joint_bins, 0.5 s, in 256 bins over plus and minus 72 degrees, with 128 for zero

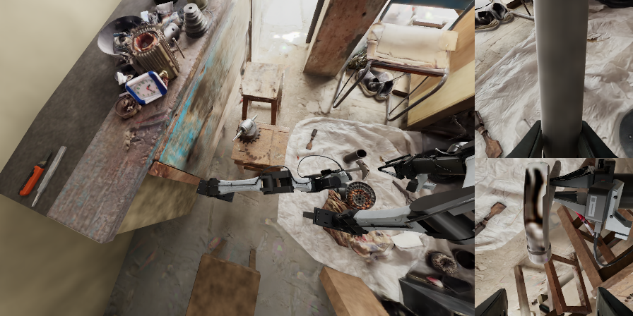R joints -37 102 83 -82 -25 101, 268 -424 131, 11 44 -89, -66 71 26, 56. L joints -73 174 126 24 -25 4, 269 -341 -79, 64 -68 -36, -76 -60 -23, 21. Camera -15 85 804, 26 18 -95, 24 -96 -12

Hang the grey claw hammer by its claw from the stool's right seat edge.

128 128 128 128 128 128 146 128 128 129 127 128 128 0
